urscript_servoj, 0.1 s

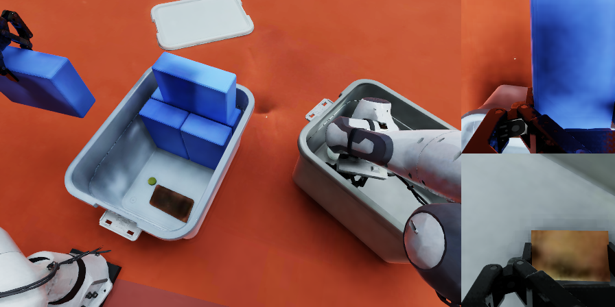R joints 7 41 1 -99 -3 113 2, 531 -310 17, -45 -8 -89, -11 99 -4, 76. L joints -22 -26 38 -119 16 97 95, 407 576 429, 1 0 -100, 100 6 1, 71. Camera 135 -38 855, 44 15 -89, 32 -95 0
servoj([0.1286, 0.7210, 0.0221, -1.7200, -0.0456, 1.9649, 0.0417]) # right
rq_move(35) # right
servoj([-0.3852, -0.4622, 0.6641, -2.0716, 0.2791, 1.6864, 1.6607]) # left
rq_move(48) # left

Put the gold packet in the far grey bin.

servoj([0.1312, 0.7192, 0.0210, -1.7212, -0.0468, 1.9616, 0.0546]) # right
rq_move(0) # right
rq_move(162) # left
